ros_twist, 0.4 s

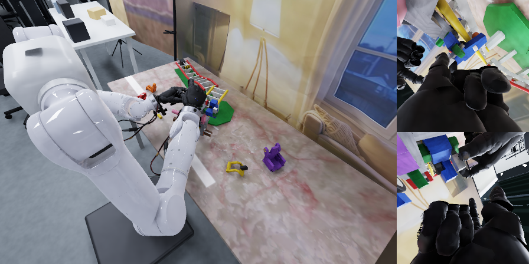R 409 56 272, -7 99 -8, -97 -8 -24, 38, tips -21 -127 181, -17 -176 185, -18 -134 104, -4 -136 98, 14 -135 95. L 423 73 200, 38 -89 27, 91 40 5, 8, tips 19 145 189, 15 164 178, 1 131 108, 14 131 99, 30 132 94. Camera 39 -550 773, 39 54 -75, 81 -59 0

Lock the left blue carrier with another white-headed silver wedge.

right_twist: {linear: {x: 0.000, y: 0.000, z: 0.000}, angular: {x: 0.00, y: 0.00, z: 0.00}}
right_gripper: {position: 0.041}
right_thumb: {thumb_x: 0.000, thumb_y: 0.000, thumb_z: 0.000}
right_index: {index_x: 0.000, index_y: 0.000, index_z: 0.000}
right_middle: {middle_x: 0.000, middle_y: 0.000, middle_z: 0.000}
right_ring: {ring_x: 0.000, ring_y: 0.000, ring_z: 0.000}
right_little: {little_x: 0.000, little_y: 0.000, little_z: 0.000}
left_twist: {linear: {x: 0.000, y: -0.001, z: -0.002}, angular: {x: 0.02, y: 0.00, z: 0.02}}
left_gripper: {position: 0.018}
left_thumb: {thumb_x: -0.008, thumb_y: -0.010, thumb_z: 0.006}
left_index: {index_x: -0.003, index_y: 0.007, index_z: 0.004}
left_middle: {middle_x: 0.000, middle_y: 0.000, middle_z: 0.000}
left_ring: {ring_x: 0.000, ring_y: 0.000, ring_z: 0.000}
left_little: {little_x: 0.000, little_y: 0.000, little_z: 0.000}
